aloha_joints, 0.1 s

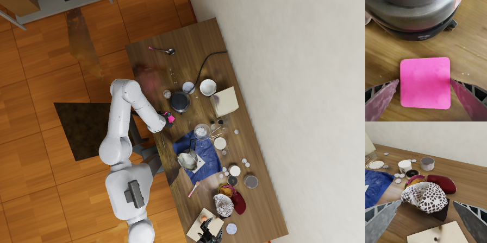R joints -15 22 -21 -111 70 1 18, 346 -413 192, 75 28 -61, 35 -94 0, 82. L joints 162 27 -103 -124 -142 -19 39, 243 304 24, 22 13 -97, 46 -89 -1, 81. Camera 324 181 1450, 2 5 -100, 95 -31 0
[2.836, 0.471, -1.797, -2.168, -2.481, -0.325, 0.689, 0.98, -0.261, 0.393, -0.362, -1.933, 1.226, 0.015, 0.312, 0.99]

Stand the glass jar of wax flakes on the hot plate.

[2.500, 0.360, -1.602, -2.264, -2.454, -0.196, 0.767, 1.00, -0.261, 0.393, -0.362, -1.933, 1.226, 0.015, 0.312, 0.99]
